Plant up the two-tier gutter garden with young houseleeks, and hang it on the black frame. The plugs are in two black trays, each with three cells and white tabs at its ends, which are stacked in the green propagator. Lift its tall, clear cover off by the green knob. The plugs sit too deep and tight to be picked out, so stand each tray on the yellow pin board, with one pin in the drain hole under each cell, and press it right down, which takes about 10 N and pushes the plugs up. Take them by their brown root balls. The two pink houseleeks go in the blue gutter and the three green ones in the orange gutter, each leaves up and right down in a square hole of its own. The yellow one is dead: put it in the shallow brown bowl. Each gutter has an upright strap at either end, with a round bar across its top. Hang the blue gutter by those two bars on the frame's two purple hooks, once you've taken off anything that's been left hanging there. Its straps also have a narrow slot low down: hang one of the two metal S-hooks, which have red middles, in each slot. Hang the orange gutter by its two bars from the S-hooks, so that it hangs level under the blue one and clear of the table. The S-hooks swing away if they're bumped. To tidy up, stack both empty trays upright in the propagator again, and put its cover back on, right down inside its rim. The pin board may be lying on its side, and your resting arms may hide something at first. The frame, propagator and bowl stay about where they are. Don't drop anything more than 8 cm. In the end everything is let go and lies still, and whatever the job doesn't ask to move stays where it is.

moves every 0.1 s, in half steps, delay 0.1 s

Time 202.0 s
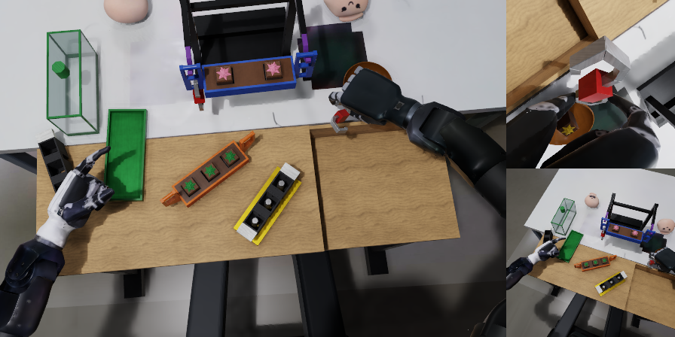C577 R544734339477595523414469541033e605678271 L436714301588458522488526596075e392712204

R498496502e496490504
R498490504
R496488506
R498496502
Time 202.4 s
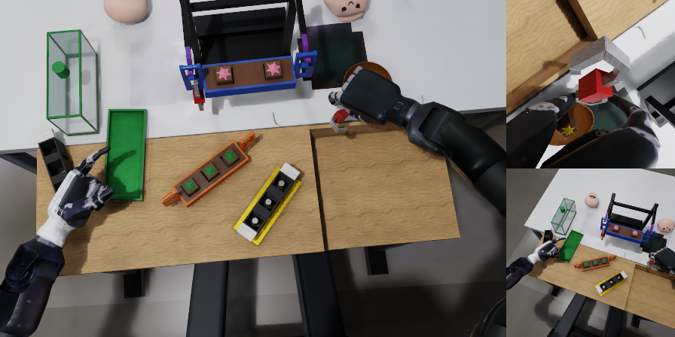C577 R543734339477595523414469541033e604677271 L436714301588458522488526596075e392712204

hold
hold
hold
R498496506488510505490
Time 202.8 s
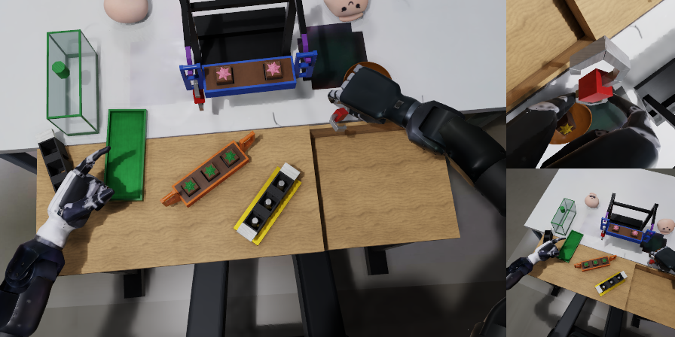C577 R543733340476594523415469541033e604676271 L436714301588458522488526596075e392712204

R491492512477520511490
R489492516475524511490
R483490515475522511490
R485492515473522511490
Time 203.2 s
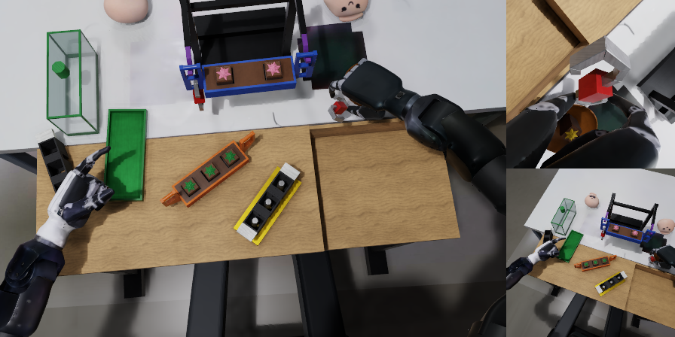C577 R542732342472595512424470558033e602676272 L436714301588458522488526596075e392712204

R483490515475524513490
R483490515475524513490
R483492513473522511490
R485492515473522511490
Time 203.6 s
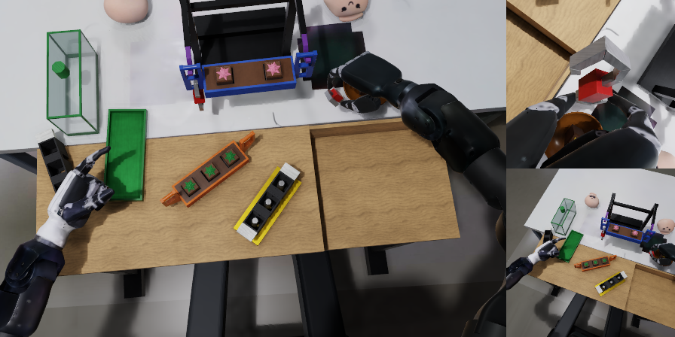C577 R540730345464593499439477575033e599676274 L436714301588458522488526596075e392712204

R481490515475522513490
R483490515475522513490
R483492513473522513490
R483492515473524513490
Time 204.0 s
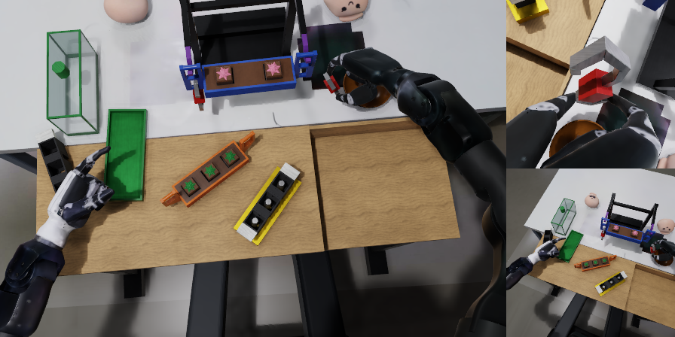C577 R538728348454588489455487588033e594677277 L436714301588458522488526596075e392712204

R481492515475524511490
R479492513475522511490
R477490513473522513490
R479490513473522513490
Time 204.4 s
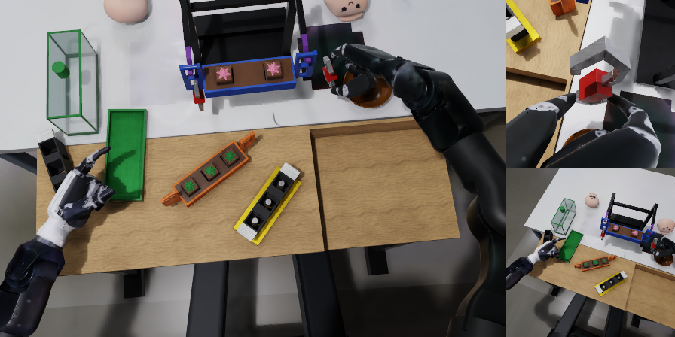C577 R536726351444581482472502596033e589676279 L436714301588458522488526596075e392712204

R479490513475522513490
R471490511475520513490
R463490510475520513490
R448494502486510507490
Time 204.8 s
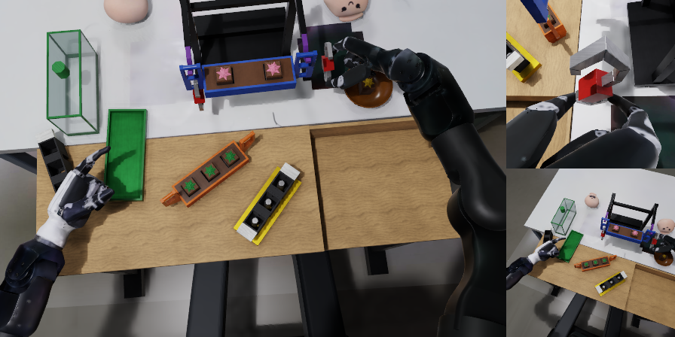C577 R534725354434572479488518598033e582676281 L436714301588458522488526596075e392712204

R438496495
R444498491
R460498494
R470498493
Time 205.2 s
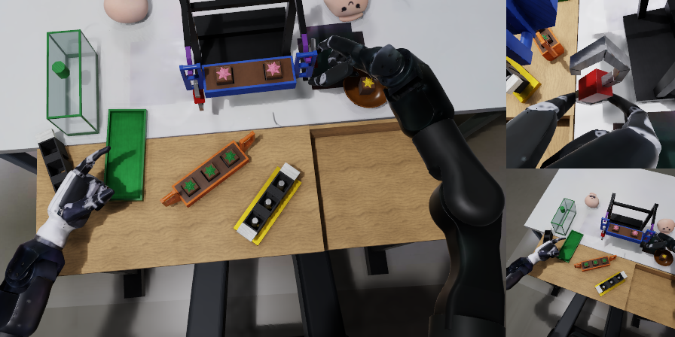C577 R526724354432570478491522597033e576676283 L436714301588458522488526596075e392712204

R474496491
R476496491
R487496487
R497496486e522480499
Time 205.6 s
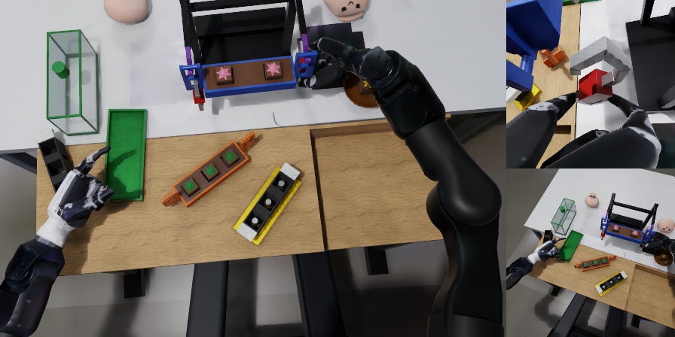C577 R521724353432570478491522597033e575675283 L436714301588458522488526596075e392712204

R499496482e526476499
R512490491
R508486496
R506496498
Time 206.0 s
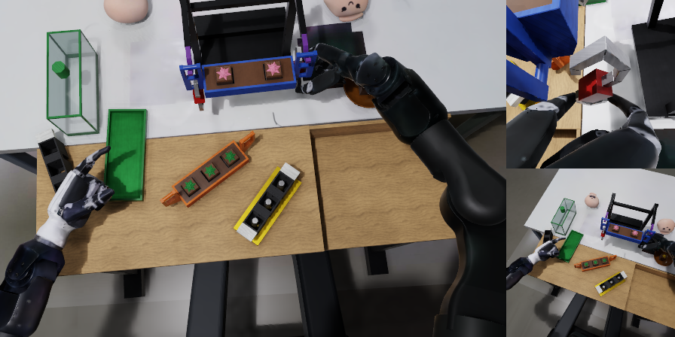C577 R520723350432569477490522597033e579673282 L436714301588458522488526596075e392712204

hold
hold
hold
R498498498504502502490
R498498498508504502490
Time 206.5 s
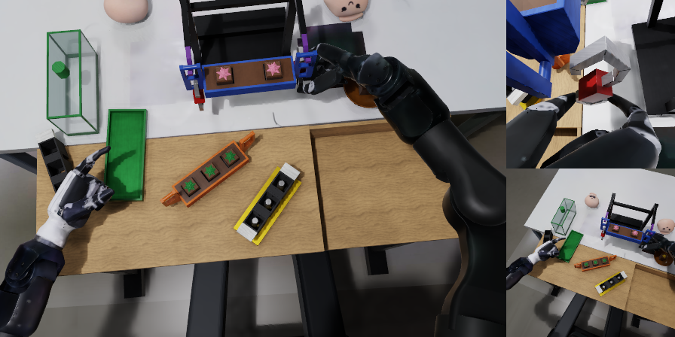C577 R520723350431569478490521597033e580673282 L436714301588458522488526596075e392712204

R500500496508504502490
R502502496510504502490e520490495
R502502496506502502490e514486499
R504494500
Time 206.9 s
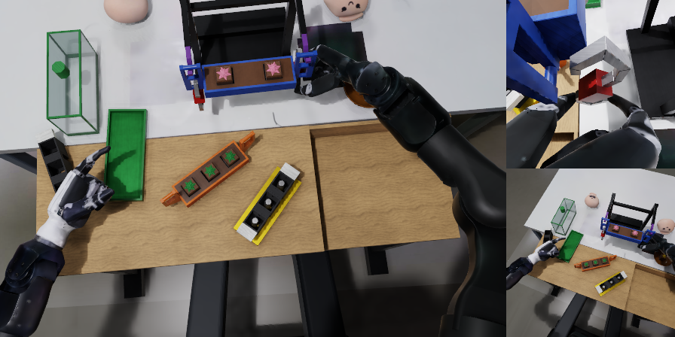C577 R519723350429569484493516598033e583673281 L436714301588458522488526596075e392712204

R502488506
R498494504
hold
hold
